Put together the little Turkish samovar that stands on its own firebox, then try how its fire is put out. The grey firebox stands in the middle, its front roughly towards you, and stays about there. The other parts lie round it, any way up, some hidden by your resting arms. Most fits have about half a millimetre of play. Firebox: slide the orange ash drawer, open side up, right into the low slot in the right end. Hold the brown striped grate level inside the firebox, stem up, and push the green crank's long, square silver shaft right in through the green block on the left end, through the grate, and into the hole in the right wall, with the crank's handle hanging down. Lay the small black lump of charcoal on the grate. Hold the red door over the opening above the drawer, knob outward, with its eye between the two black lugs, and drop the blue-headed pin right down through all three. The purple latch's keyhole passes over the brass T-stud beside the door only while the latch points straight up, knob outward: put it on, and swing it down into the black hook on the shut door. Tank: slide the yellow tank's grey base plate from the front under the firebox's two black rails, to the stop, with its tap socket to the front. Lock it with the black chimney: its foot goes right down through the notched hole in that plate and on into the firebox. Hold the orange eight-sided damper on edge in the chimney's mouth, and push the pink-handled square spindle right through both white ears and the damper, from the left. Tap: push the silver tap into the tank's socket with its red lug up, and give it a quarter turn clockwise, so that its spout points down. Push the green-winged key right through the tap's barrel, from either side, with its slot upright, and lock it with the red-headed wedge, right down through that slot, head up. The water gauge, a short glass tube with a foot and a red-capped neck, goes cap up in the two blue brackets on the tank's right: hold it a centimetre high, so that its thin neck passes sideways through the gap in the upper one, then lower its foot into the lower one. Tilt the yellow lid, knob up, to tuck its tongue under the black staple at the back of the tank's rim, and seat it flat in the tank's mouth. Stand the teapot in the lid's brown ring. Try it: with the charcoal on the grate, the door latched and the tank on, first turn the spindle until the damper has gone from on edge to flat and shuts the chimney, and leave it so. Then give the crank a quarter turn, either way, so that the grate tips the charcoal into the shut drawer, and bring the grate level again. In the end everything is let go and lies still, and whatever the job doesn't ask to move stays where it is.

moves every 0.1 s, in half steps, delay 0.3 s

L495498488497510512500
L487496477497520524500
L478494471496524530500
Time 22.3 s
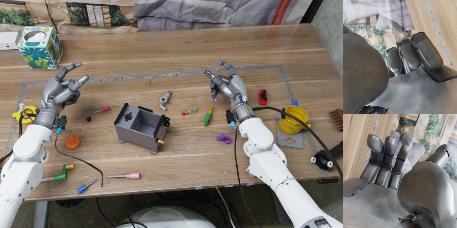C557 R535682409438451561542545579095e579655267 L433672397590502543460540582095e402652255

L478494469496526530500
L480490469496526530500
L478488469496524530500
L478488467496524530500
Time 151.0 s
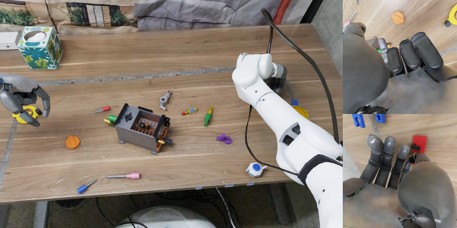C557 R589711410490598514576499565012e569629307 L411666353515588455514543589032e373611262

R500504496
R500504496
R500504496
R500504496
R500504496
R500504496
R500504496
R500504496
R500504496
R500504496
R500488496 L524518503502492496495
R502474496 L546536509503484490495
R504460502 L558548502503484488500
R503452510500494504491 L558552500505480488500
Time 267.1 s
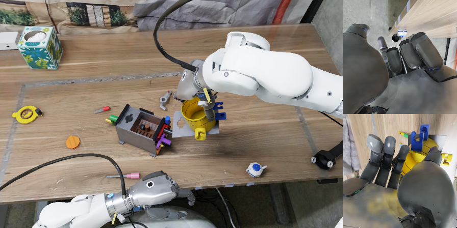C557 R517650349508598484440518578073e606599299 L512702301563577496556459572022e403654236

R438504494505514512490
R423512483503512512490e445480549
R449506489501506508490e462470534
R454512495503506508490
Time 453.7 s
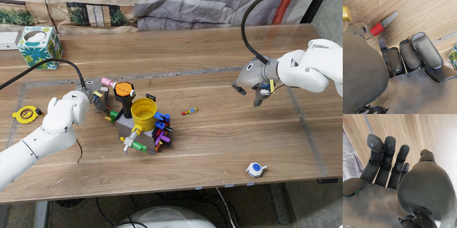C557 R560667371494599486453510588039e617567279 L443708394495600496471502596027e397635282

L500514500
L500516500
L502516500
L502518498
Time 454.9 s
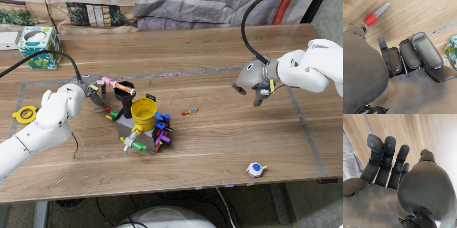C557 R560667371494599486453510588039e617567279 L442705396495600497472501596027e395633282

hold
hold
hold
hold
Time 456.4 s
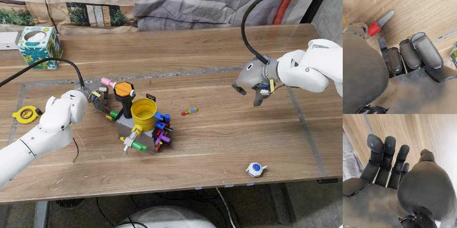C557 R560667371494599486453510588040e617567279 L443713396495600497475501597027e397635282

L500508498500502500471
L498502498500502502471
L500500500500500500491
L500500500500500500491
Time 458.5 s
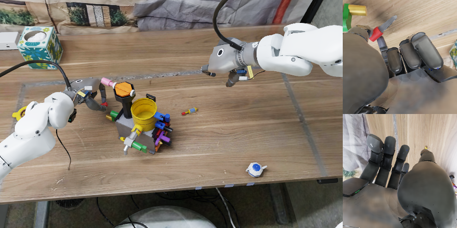C557 R536657380493600500427495568040e610560289 L444699388513599502474502597012e387632271

R456498497504486504500 L508468466505500486491
R456500495502486504500 L510470465505500488491
R440496494504482506500 L515458455507498480491
R426494491506478506500e484514525 L520454443507498478491
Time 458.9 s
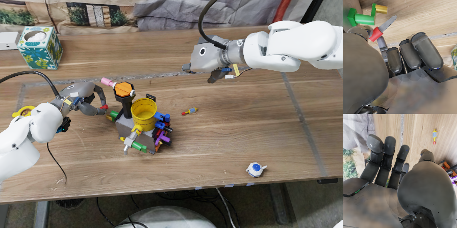C557 R523654381489599503418489555040e607559294 L448690378529595506474502597012e381630260

R452498493504486504500e491514515 L510472465505500488491
R451500487502486506500 L512472463505500486491
R441498484503482508500 L517462453505498480491
R427496481503478510500 L520458441505500478491
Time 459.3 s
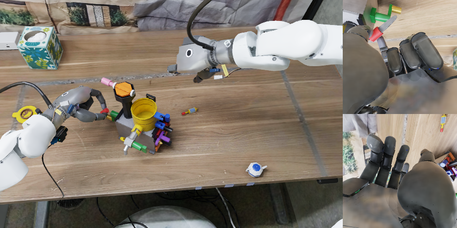C557 R511653380484599505412483544040e603560298 L451682369541591510473501596012e377626250

R455500489502486506500 L512472463505500488491
R455500485504486506500 L512474463505500488491e503502452
R441498478503482510500 L519466453505498480491e506506440
R428496471503480514500 L524460441506498474491
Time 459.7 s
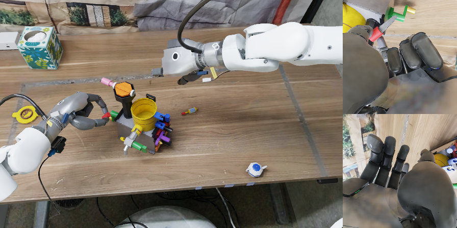C557 R500652377477597505409477533040e601562302 L454675360552584513473502596012e375622241

R455500483501488508500e491518515 L512476463503498484491
R457500481501488508500 L512480465505500486491
R443496474501484512500 L516470461507498480491e513510447
R432496468503480516500 L523468449506498474491e518514437
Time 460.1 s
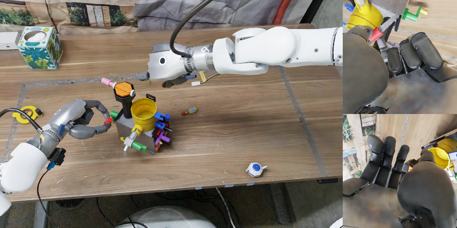C557 R490651373470595504407470522040e598563305 L458669351563576516472503596012e376622231

R432496466503480518500 L521472453506498472491
R434496464501480518500 L521476457506498472491
R442496466501482516500 L516482465505498476491
R444494464503484522500e491542515 L514490473506498472491
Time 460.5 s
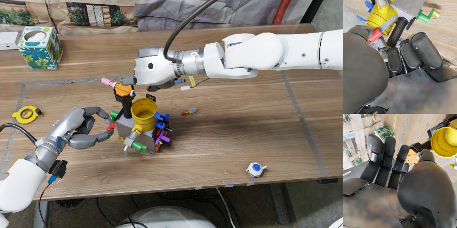C557 R478649368460591502409460510040e596567308 L462663343574564520472502596012e378623223

R442492458500482526500e491552513 L515494477508496468491
R460498467499488520500 L511502485503496478491
R471500476499490522500 L510508501505498476491
R470496470498488530500 L509508515510498467491
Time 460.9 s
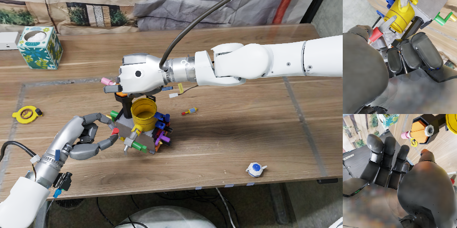C557 R468647361448586498414448499040e593572311 L465659338584549524471502596012e381627217

R490512471494492534500 L506530534508496462491
R509522479492498532500 L503540546506498466491
R517524491493502522500 L499532540505498478491
R524526498495504514500 L501526522503498490491
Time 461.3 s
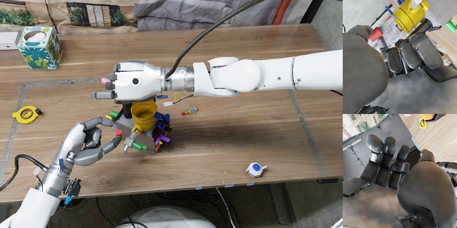C557 R461645354431572492428431492040e593582312 L467661339592526527471504595012e389638217

R528524500495504510500 L501520510
R530526502494506508500 L502518506
R524522502496504508500e517538483 L500512506
R518518501496504506500e515536483 L500510504
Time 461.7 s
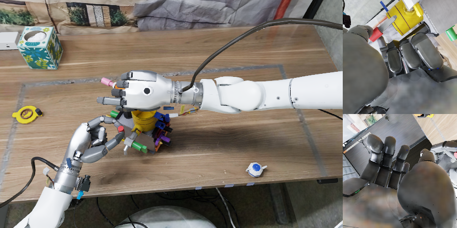C557 R465648353423563490438422495040e594591310 L467667344594516529470505595012e397647222

R516514501496504506500 L502508504
R514512499498502506500 L502508504502500498491
R514512501 L502508504
R514512503498502504500 L502508504
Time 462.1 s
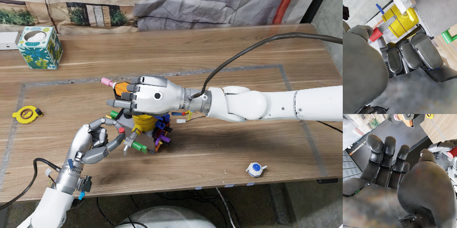C557 R469652353420559491441419499040e597596308 L467669344594516529470505595012e398648223

R512510503e509524487 L502506502
R506508500e509520489
R504502502
hold
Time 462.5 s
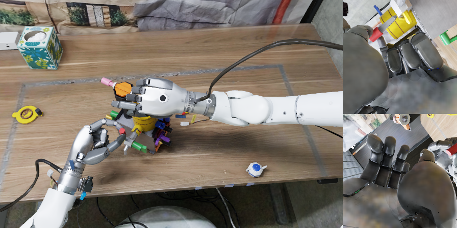C557 R472653353418557490443418500040e598598307 L467671345594515529470505595012e399649224

hold
hold
hold
L498496506502500504491
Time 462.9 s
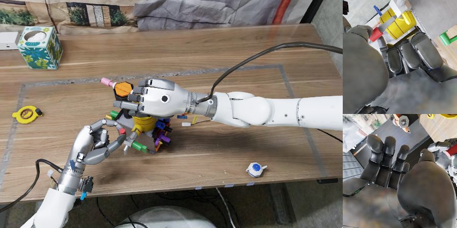C557 R472653353418557491443418500040e599600306 L467671345594515529470505595012e399650224

L493496510503500508491
L491494511506500506491
L494494508
L498498504
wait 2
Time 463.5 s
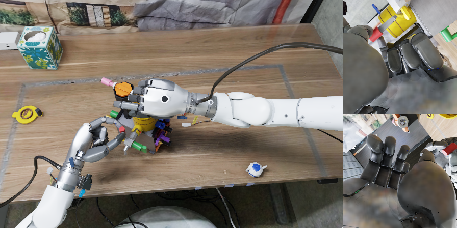C557 R472654353418557491443418501040e599600306 L467670346594518529470501595012e399650225

L498504502
L498506502
L498508500
L500508500
L500510500
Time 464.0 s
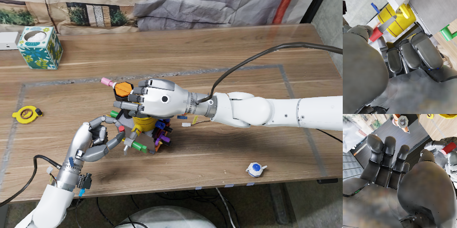C557 R472654353418557491443418501040e599600306 L467671346594518529470501595012e399650226

L500510500
L500512500
L500512500
L500514500500498500491
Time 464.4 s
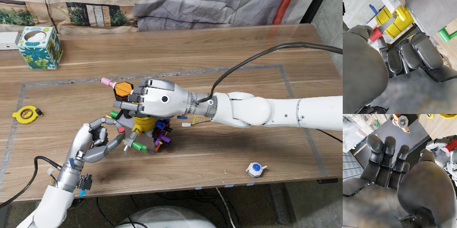C557 R472654353418557491443418501040e599600306 L466672346594518529470501595012e400650226

L500514500
L500514500
L498516502
L500516502
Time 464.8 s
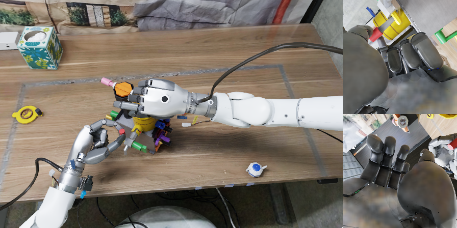C557 R472654353418557491443418501040e599600306 L467675346594518530469501595012e401651227

L500516502
L500510500
L500510500
L500512500
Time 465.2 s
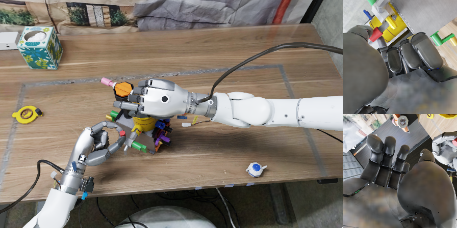C557 R472654353418557491443418501040e599600306 L466678347594518530469501595012e402652228

L500510500
L500506500
hold
hold
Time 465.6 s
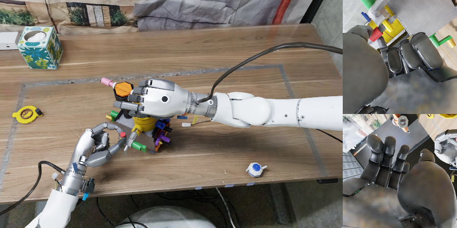C557 R472654353418557491443418501040e599600306 L466680347594518530469501595012e403653229

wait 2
L500502500498500502530
L500502500498500502530
L500502498500500500520
hold
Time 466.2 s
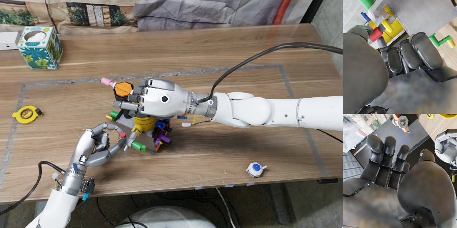C557 R472654353418557491443418501040e599600306 L466680347594518530469501595016e403653229

hold
hold
hold
hold
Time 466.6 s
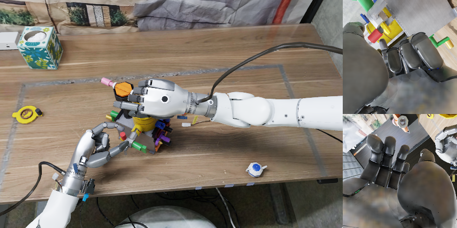C557 R472654353418557491443418501040e599600305 L466681346594518530469501595036e403653229

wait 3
R517506515491512491489 L478494495
R536512530481522483489 L457490487
R550512539481526481500 L447492483498502504500
R553512543481524481500 L451496481496504508500
R536508528489516489500 L469496488498504506500
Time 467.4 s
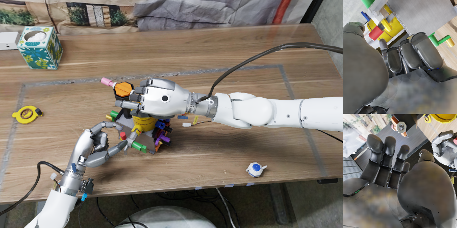C557 R475656356421561493439422511031e601598304 L463679346594517531469501595036e401652228

R534510530491514489500 L474498492495508514500
R542522537485518485500 L474496492491514521500
R542516537487516487500 L472492496493512520500
R542516535489516489500e513498487 L474490496493512520500
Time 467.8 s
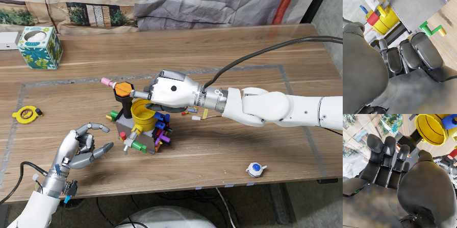C557 R483659362427568496434430526031e606594300 L456678344594522527471502596036e395647227

R546526539487518485500e511500489 L472496496491512521500
R544526539487518487500 L470492500493512522500
R542528539487516487500 L472492502493512522500
R547534543487518485500 L468492502491512521500
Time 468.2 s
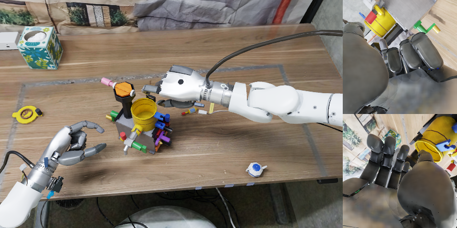C557 R491664369433574497431440541031e608593297 L451677343591536518479504598036e386638227

R547530545489518487500 L468492502491512521500
R544532541487518487500 L468492504491514521500
R544540541485518485500 L466490506491514523500
R538536536487516485500 L465488510493512522500
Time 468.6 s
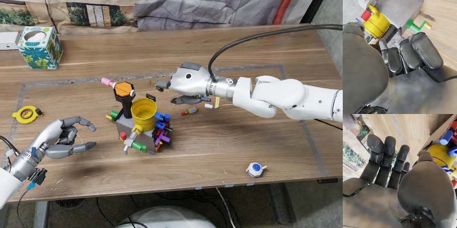C557 R501671377441581497433453557031e608592297 L444675344585552506488508599036e378626231

R536538536487516485500 L465486512493512522500e491478509
R536544538487520483500 L461488512491514523500e496488508
R532538534489518485500 L461484516495510520500
R526544528487516485500 L459484519495510522500
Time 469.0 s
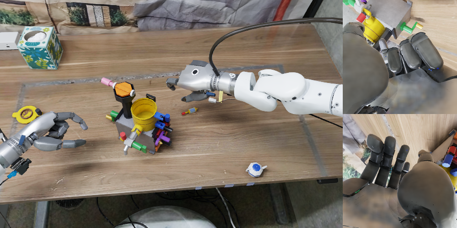C557 R509679383448585495436465568031e607592299 L439674344578563496495513599036e374618234

R530554530483520483500 L457486517490514525500e497490524
R522542525487516487500 L463486516493510520500e503510516
R515544521487516487500e475520520 L463480522495510520500
R517558519483522483500e462524528 L455482519490514525500
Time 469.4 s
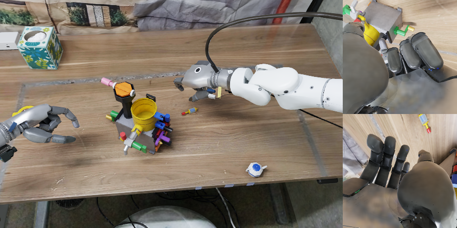C557 R517689390458590491444482581031e603593303 L431673346563575482503521598036e372615238

R507542512489516487500 L465484518495510520500e502508526
R498542506495508492500 L471488516495508518500e506518524
R500548506494508494500 L473490512493510518500
R502554502492508494500 L469482518495510518500
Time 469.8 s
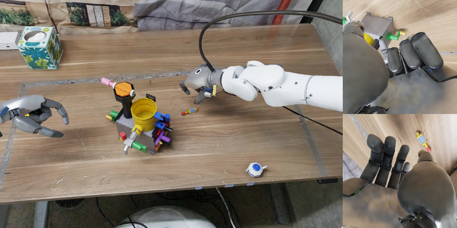C557 R520698393466593487453495588031e597596308 L423670349550582473508527596036e372614244

R500532502496504498500 L481490511497504510500
R500512502 L479494509495506512500e508514525
L474496506491510517500e510518535
R498498504 L477484517495508516500
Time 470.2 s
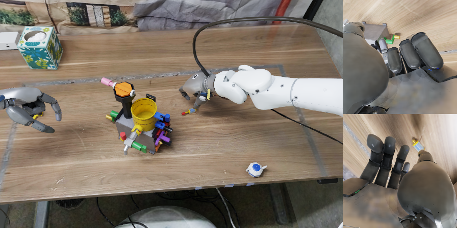C557 R520707393469594484456500590031e593598310 L419668351540586467510531594036e373616250

R498498504 L483486515497506512500
R498498504 L488494507495506510500
L488496505495506510500
L486496505495506512500
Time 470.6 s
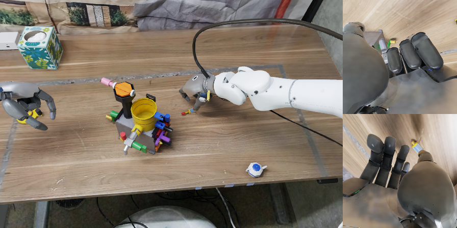C557 R520707393468594485457500590031e593599310 L415667352528588461512537592036e374617255

L486496505495508512500
L486496505495508512500
L490496505498504508500
L496496504
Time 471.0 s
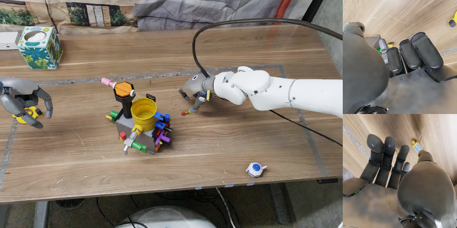C557 R520707393468594485457500590031e593599310 L412667353519588456514542590036e374616259

hold
hold
hold
hold
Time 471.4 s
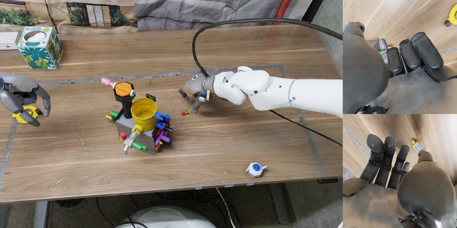C557 R520707393468594485457500590031e592599310 L411666353515588455514543589036e375615262

R502516500500502498500
R502530498500504498500
R500536494500504500500
R501532492498504500500
R502526494
R502522496500504498500
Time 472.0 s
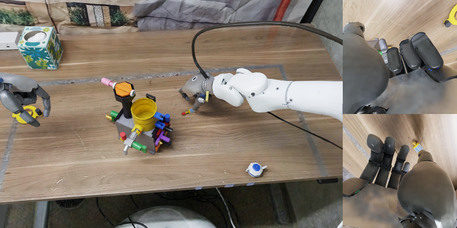C557 R520710394468594486459499591031e591601311 L411666353515588455514543589036e375615262

R502520496
R500520494
R498518494
R502516496498502500500
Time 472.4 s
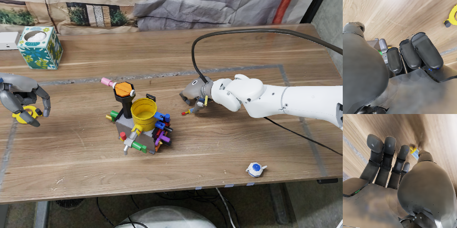C557 R521714394468594487461499592031e590603311 L411666353515588455514543589036e375615262

R500512494498502500470
R500506496500500500470
R500502498500500500492
R500502496500500500492
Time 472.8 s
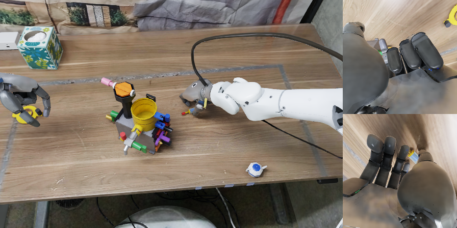C557 R521717393468594487462500593011e589605311 L411666353515588455514543589036e375615262

R500502496500500500492
R500504496
R502502498
hold
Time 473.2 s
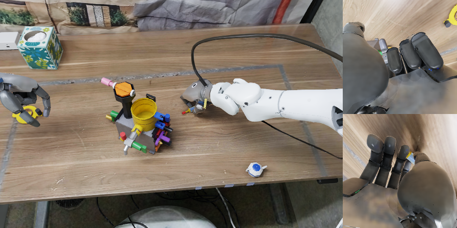C557 R520717393468594487462500593011e589605311 L411666353515588455514543589036e375615262

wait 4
R500486498 L527492490506506498500
R500472498 L553482479514510497500
R500460504 L568476472516514495500
R499468508 L543486479510510497500
R499472508500502506492 L545494479510510499500
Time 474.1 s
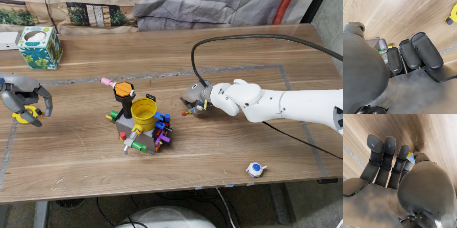C557 R521715392468594486462501592011e590604311 L416664352515590459517538591036e374615260

R500472504497502512492 L558496476512510497500
R500466506497502516492 L572494468514514497500e504524470
R500474506499502512492 L545498479510508499500e509530481
R500476504499504514492 L549500479510508497500
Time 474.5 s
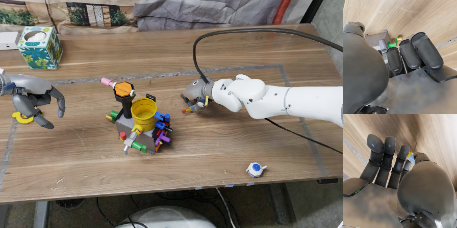C557 R521711392465592485463500593011e593602310 L427661348515593466524530592036e373615254

R496476498497504520492 L560504478512510497500
R496474494497504524492 L574506469512512495500
R502484498499504516492 L550506477508508497500
R504486496497504514492 L547510479508508497500
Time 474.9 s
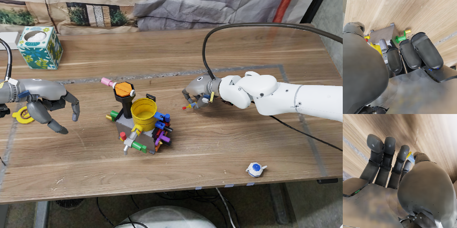C557 R520706392454587484464498593011e596601307 L437662345514595473531521593036e374619250

R497480488497504520492 L560512478512510497500e511528485
R499476488497504524492 L574516469512512497500e513530483
R501484492497502516492 L552510477506508496500
R501486490497502516492 L548514477506508496500
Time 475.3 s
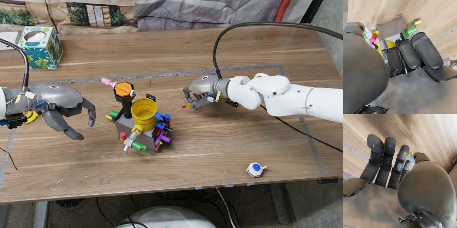C557 R520703390443580484467496594011e600602304 L447664341514597480536514592036e375622247

R499478488497504520492 L558520478510508497500
R501478482495506522492 L572524466510512495500
R501486488497504514492 L550516475506508496500
R495486486497502516492 L548520477506508496500
